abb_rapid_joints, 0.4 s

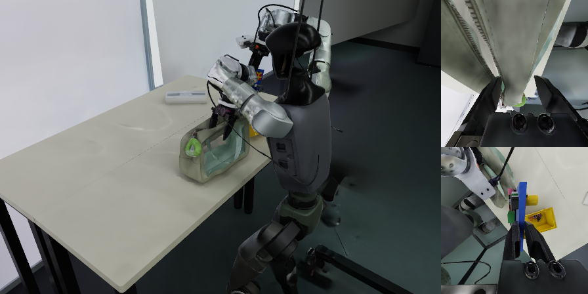R joints -158 -75 111 -3 68 80 69, 247 -146 292, 20 28 -94, 81 -58 0, 8. L joints -129 24 -98 -11 -66 88 -45, 232 65 144, 10 37 -92, -99 9 -7, 51. Camera -434 949 760, 51 -69 -52, -80 -60 0
T_ROB_R: MoveAbsJ [-158.4,-75.4,111.1,-3.3,68.2,79.9,69.1], vmax, fine, tool0;
T_ROB_R: g_MoveTo 8.1;
T_ROB_L: MoveAbsJ [-129.4,23.6,-97.9,-10.9,-66.4,88.4,-45.4], vmax, fine, tool0;
T_ROB_L: g_MoveTo 51.2;

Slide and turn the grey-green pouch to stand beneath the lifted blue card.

T_ROB_R: g_MoveTo 0.0;
T_ROB_L: MoveAbsJ [-146.2,33.9,-107.2,-13.6,-66.4,74.4,-57.6], vmax, fine, tool0;
T_ROB_L: g_MoveTo 52.2;
